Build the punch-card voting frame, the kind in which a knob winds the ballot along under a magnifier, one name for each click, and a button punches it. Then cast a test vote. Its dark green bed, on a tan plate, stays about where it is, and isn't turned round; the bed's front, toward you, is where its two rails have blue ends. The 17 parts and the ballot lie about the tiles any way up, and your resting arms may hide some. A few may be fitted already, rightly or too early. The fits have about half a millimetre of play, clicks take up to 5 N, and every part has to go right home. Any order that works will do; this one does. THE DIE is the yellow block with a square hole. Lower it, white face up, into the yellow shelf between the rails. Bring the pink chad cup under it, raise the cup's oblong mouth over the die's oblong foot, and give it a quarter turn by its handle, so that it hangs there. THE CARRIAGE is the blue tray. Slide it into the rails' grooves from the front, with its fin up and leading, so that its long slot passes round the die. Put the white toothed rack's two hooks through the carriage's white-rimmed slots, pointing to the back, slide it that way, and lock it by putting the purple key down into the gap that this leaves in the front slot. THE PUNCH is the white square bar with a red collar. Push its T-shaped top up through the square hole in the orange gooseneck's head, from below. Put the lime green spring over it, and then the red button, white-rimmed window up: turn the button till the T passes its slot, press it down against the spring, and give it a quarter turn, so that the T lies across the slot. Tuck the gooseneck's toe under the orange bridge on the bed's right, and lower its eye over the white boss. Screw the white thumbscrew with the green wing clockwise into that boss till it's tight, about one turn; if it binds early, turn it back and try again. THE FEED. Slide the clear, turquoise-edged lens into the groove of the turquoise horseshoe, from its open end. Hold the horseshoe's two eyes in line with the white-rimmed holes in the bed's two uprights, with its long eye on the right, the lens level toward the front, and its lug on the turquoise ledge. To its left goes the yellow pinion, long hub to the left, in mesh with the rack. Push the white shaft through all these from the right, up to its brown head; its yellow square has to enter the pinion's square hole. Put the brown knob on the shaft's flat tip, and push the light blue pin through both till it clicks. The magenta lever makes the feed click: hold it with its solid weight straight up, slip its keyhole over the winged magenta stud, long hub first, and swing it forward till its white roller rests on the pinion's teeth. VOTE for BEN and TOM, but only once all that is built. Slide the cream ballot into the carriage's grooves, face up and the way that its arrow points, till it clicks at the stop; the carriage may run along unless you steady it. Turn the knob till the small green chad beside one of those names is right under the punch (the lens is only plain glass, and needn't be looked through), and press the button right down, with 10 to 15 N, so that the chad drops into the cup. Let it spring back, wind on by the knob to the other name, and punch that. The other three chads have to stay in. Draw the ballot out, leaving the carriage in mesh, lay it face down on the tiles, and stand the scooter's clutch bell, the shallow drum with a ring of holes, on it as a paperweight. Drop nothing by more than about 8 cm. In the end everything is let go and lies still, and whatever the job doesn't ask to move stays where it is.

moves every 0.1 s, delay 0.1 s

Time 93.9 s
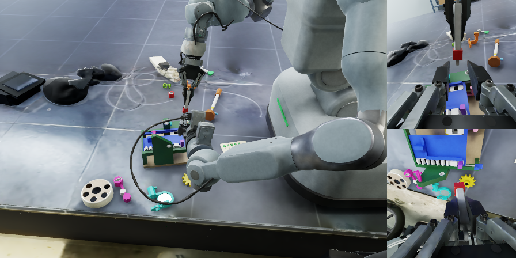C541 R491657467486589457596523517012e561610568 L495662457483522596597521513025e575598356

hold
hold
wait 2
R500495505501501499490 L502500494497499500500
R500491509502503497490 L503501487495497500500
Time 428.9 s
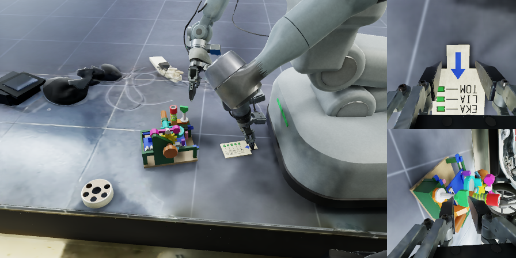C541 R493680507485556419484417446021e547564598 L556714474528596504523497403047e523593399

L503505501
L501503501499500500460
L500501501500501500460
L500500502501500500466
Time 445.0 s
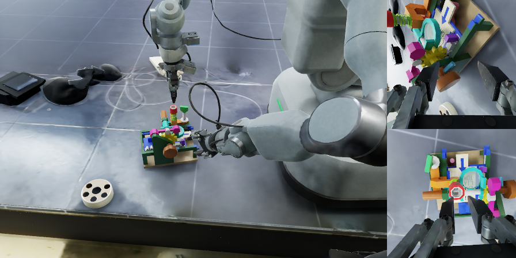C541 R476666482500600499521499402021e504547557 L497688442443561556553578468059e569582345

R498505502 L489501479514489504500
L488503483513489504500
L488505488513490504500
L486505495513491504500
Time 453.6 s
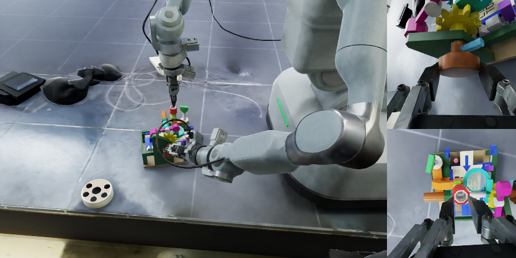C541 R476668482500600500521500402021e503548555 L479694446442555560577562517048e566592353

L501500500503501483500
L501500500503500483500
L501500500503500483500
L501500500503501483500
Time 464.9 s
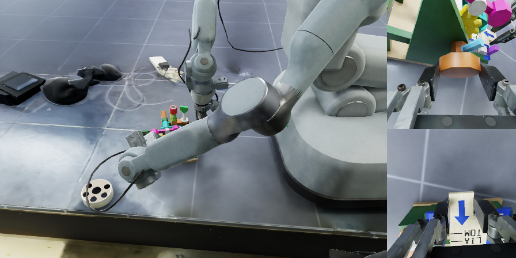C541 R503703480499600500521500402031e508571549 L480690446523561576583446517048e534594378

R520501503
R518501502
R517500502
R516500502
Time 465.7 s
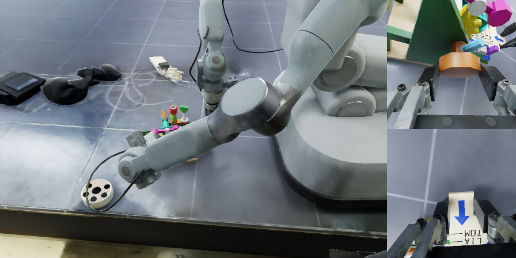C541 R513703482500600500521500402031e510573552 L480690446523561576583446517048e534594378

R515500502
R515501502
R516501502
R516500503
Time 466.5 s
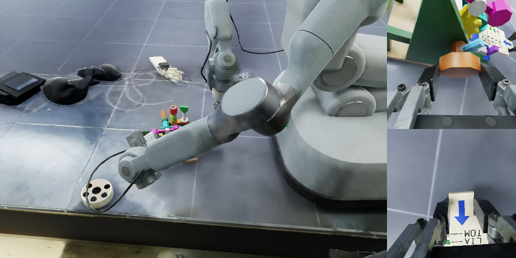C541 R522703484500600500521500402031e511575554 L480690446523561576583446517048e534594378

R515500503
R515500502
R511501502
R510499501
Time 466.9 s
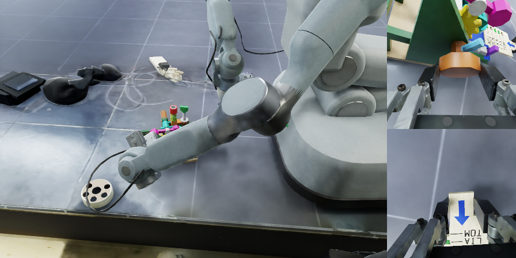C541 R527703485500600500521500402031e512575555 L480690446523561576583446517048e534594378

R510496502
R512495502
R512495502
R508497501
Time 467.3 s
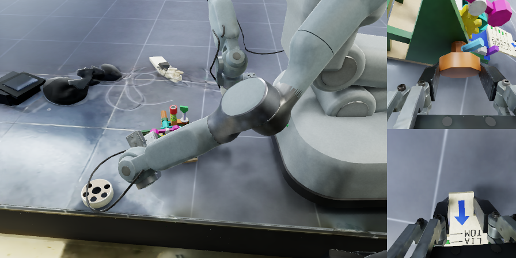C541 R530701486500600500521500402031e512575556 L480690446523561576583446517048e534594378

R504499500
hold
hold
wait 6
L500500500500500500514
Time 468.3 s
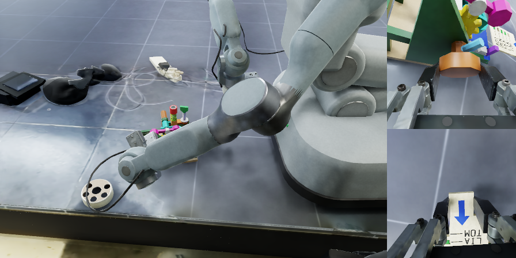C541 R531701486501600500521500402031e512575556 L480690446523561576583446517048e534594378

L500500500500500500509
L501500500500500500505
L502501500
L502501500
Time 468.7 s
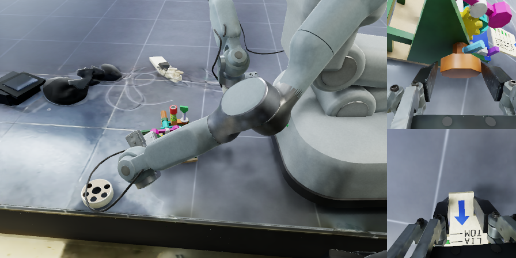C541 R531701486501600500521500402031e512575556 L479690445523561576583447518057e534594378

L502501501
L500497496
L498493491
L494487482
L492482478
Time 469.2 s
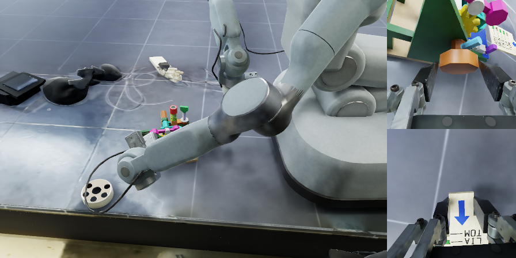C541 R531701486501600500521500402031e512575556 L479687442523561576583446517057e534593376

L494487486
L498495497
L501499503
hold
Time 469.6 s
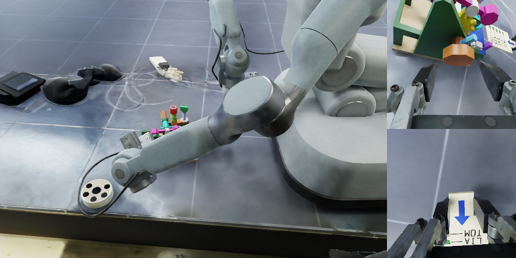C541 R531701486501600500521500402032e513575557 L477684438523561576583447518057e534591374

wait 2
R501493500497500501500 L499495497502499498500
R502486500494500502500 L498490492504497497500
R500482501488499502500 L498482491508493495500
R497480499483498503500 L501477494512490493500
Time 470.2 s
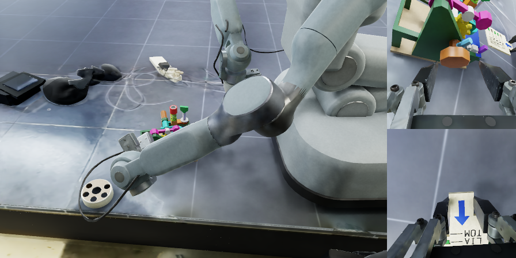C541 R530696485497599486523487403032e516570566 L477678437521551583578440517057e537592372

R495479502483498504500 L506474499513490492510
R494478499482498504500 L509469504513490492510
R492480499483498503500 L511466510513492493517
R490482501486499503500 L512467513512493494512e522496478
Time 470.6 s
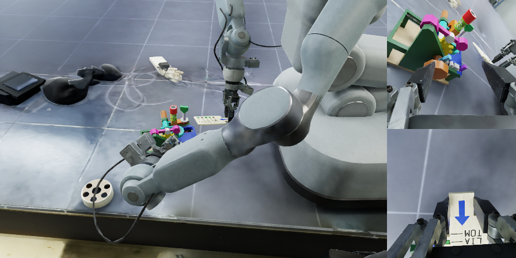C541 R528689485494593464526466410032e523563580 L480667438514535593569430516069e543592366

R490486501489499502500 L510474512509495495507e516495482
R487483500487499503500 L514473514509495494512
R481479500484499504500 L514465520512492493511
R477479503483499504500 L515464523514491492513
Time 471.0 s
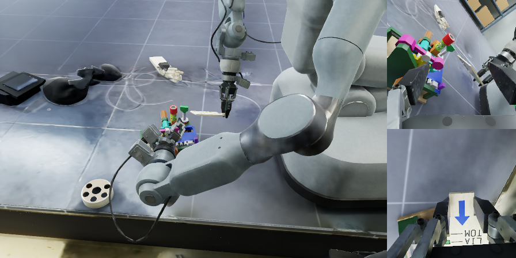C541 R523680483491582444530449420032e531558589 L483654443505518598561422512085e552592360

R475478502483499504500 L514466527514491492508
R475479502484499504500 L511474531514492493505
R474479501484499505500 L507479532514492493500
R481488503491500504500 L504489521508495495500
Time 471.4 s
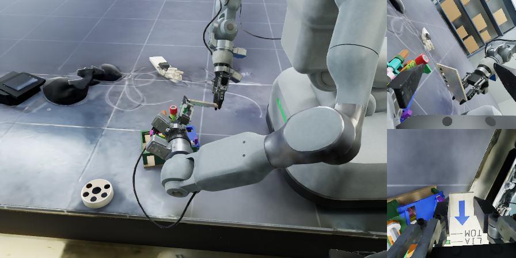C541 R514670483489564424536431437032e537554595 L486643455491497600550413502092e562596358

R482490503490500503500e500499500 L503495518504498498500
R480481496484498503500e497503498 L497495520503497499500
R474483499483499505500 L500496516
R474482498483500505500 L501498505
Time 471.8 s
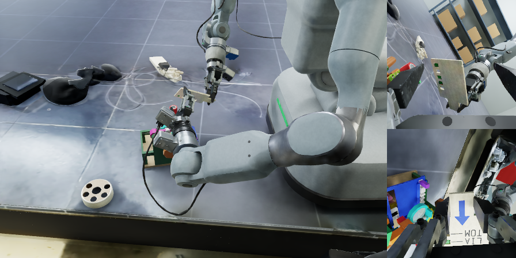C541 R507663480488546412540421454032e537556595 L486642462489493599548412500092e564598360

R478486497483499504500 L498499499
R478486494483499505500
R481490492483499505500
R483491491483499504500
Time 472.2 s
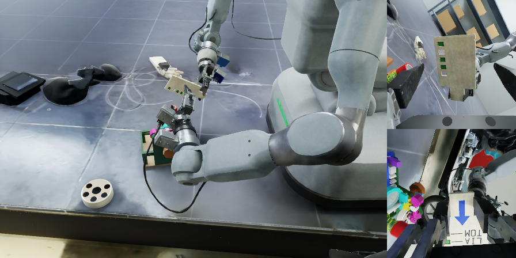C541 R501655477489519403545414478032e535563591 L486642462489493599548413500092e564599360

R489498496491499502500
R491500495493500503500
R492495491489499503500
R494497489490499502500
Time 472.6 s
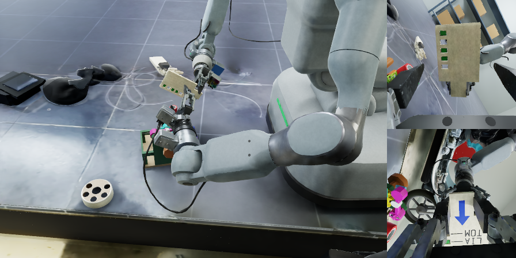C541 R498653472491501400549413495031e532573584 L486642461488493599549413500092e564599360

R492500496495500502500
R494501497497500501500
R495499495
R497499493498501501500
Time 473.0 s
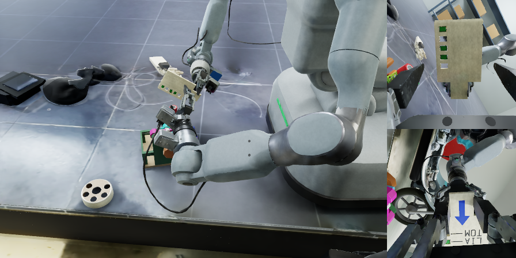C541 R497653470491497400550413499031e531577581 L486642461488493599549413500092e564599360

R496498493
R498499493498500501500
R496499495
R497500498
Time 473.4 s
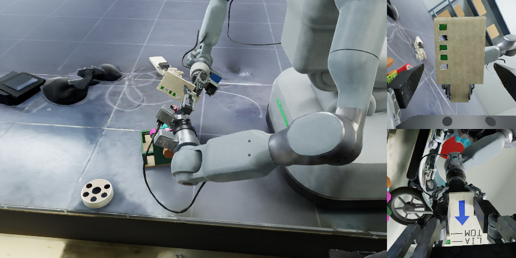C541 R496653467491494401551414501031e531579579 L486642461488493599549413500092e564599360

R497499500
R497499501
R497499501
R497499501
R498499500
R498500500
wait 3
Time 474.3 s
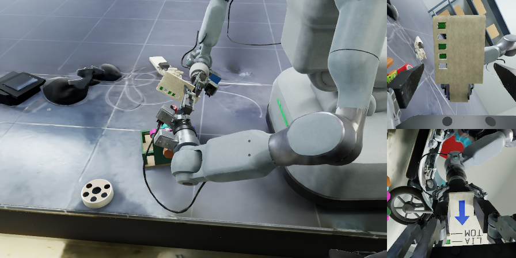C541 R496653467490494401551414500032e531579579 L486642461488493599549413500092e564599360

hold
L499499505501501500500
L499497511
L499499514
L501500512
L501500510
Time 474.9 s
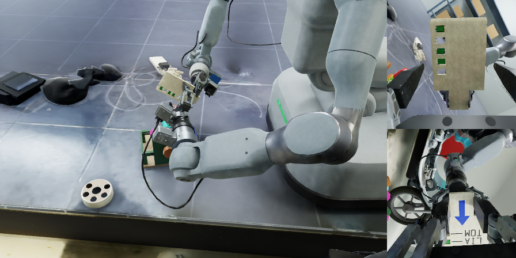C541 R496653467490494401551414500032e531579579 L485641465489493599549413499092e563600362

L501500509
L501500509
L502500508
L502500507
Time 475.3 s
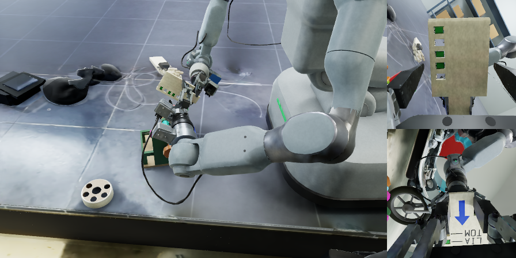C541 R496653467490494401551414500032e531579579 L484640468489493599549413499092e562601363

L501500508
L502501506501500499460
L502501503501500499460
L502502501500501499460
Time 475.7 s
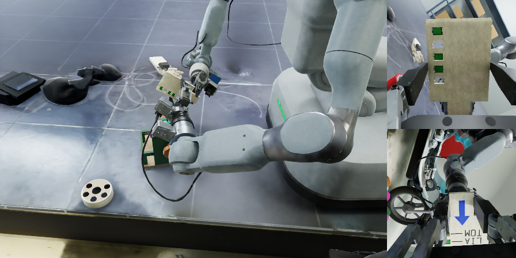C541 R496653467490494401551414500032e531579579 L484640470488492599549413499079e562601364

L503501501500501500460
L503502501500501500460
L503502501500500500460
L503502501
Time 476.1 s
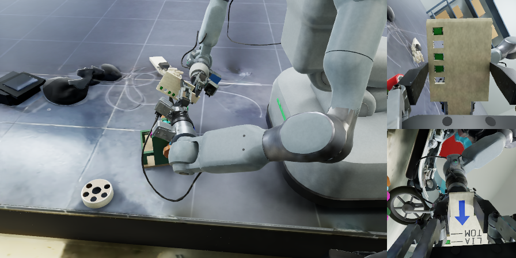C541 R496653467491494401551414500032e531579579 L484640470489492599549413499079e562601364

L502501501
L502501501
L502501501
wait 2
R499499500499500500514
R499499500499500500509
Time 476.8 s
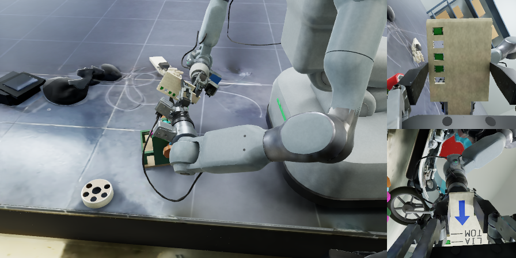C541 R495652467490493401551414501037e531579579 L485641470489492599549413499079e562601364

R500500500500500500506
R503502501 L496498499
R503501501 L496498499
R502501500 L497498499
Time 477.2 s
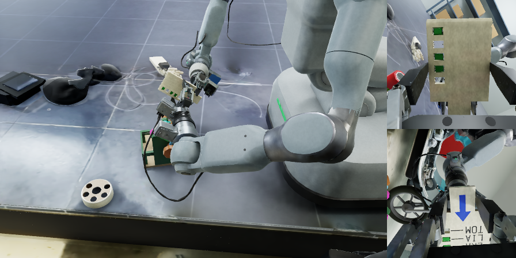C541 R495652467490493401551414501040e531579579 L485641470489492599549413498079e562601364

R502501506 L498499499
R502501512 L498500499
R502503517
R501503516
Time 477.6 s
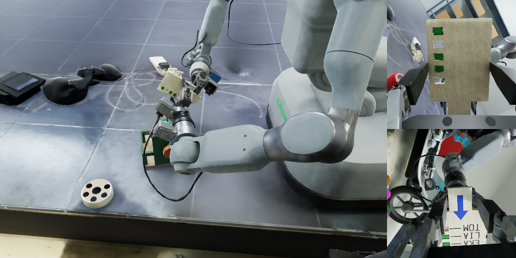C541 R496652472490493401551414501040e532579580 L485641470489492599549413499079e562601364

R501503514
R501503511
R501503509
R501502508
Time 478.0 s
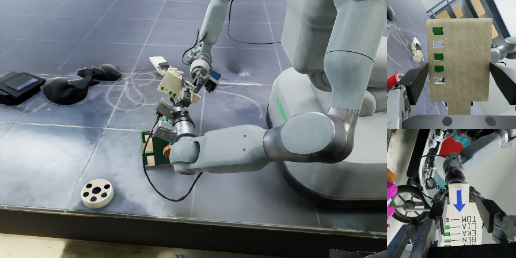C541 R496653476490493401551414501040e533578582 L485641470489492599549413499079e562601364

R501502508
R501502509
R501502507
R500502504
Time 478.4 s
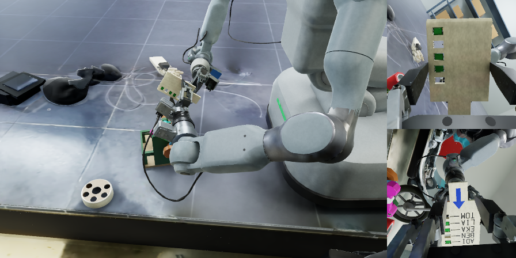C541 R496653478490493401551414501040e533578582 L485641470489492599549413499079e562601363

R500501502
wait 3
L500501492498499499490
L500502484496498498490
L499504481490496496490
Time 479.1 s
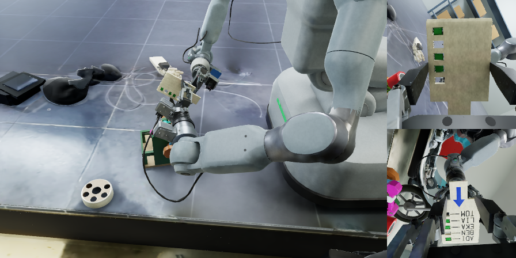C541 R496653479490493401551414501040e534578583 L484641467487495599547412502079e564599361

L499505484486494495490
L500502485486493495490
L500503486486493495490
L498506484485493495490
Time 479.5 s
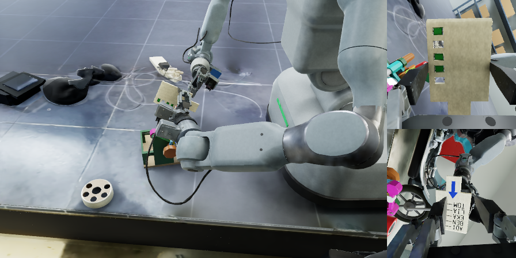C541 R496653479490493401551414501040e534577583 L482645459476519595538411527079e570592352

L496508483485493495490
L494512482486494494490
L493515482486494494490
L490519480485493495490
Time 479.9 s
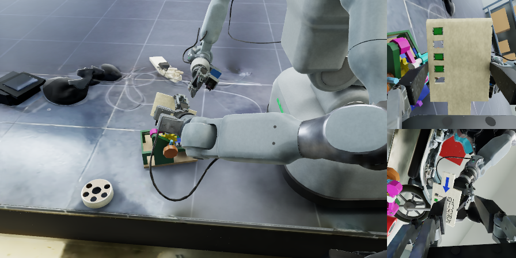C541 R496653479490493401551414501040e534578583 L478651452469542585525417550079e573586347

L490520479485493495490
L489522480485493495490e492491496
L488522480485493495490e489493498
L495515488491496497490
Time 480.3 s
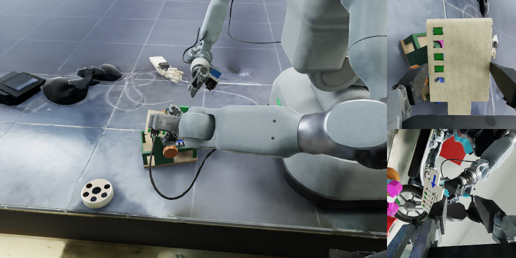C541 R496653479490493401551414501040e534578583 L472661442464563569511430570079e571584346

L496517490492497497490
L493526484488494495490
L493520488491495496490
L494521488491496496490e486500504
